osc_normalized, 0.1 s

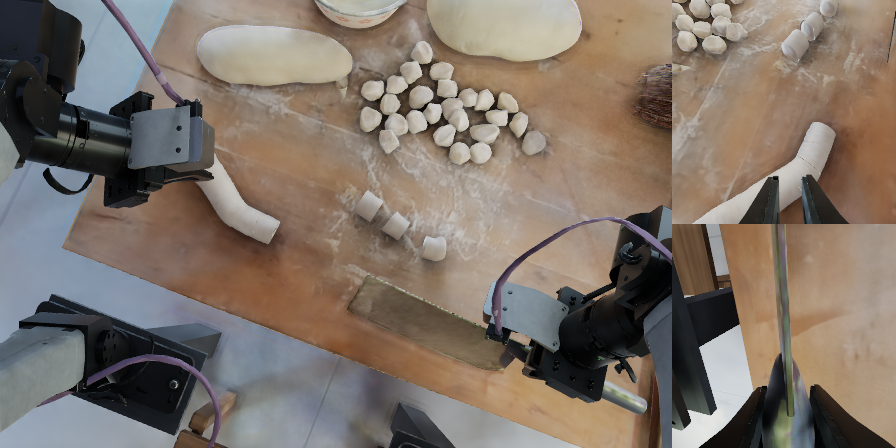R 176 -234 78, -35 10 -93, 93 -8 -36, 21. L 236 184 148, 21 -65 -73, -92 -38 7, 11. Camera 149 2 763, 13 4 -99, 36 -93 1

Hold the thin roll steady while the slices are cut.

[-0.007, -0.002, -0.014, 0.000, 0.022, 0.005, 1.00, 0.000, 0.000, 0.000, 0.000, 0.000, 0.000, 0.77]
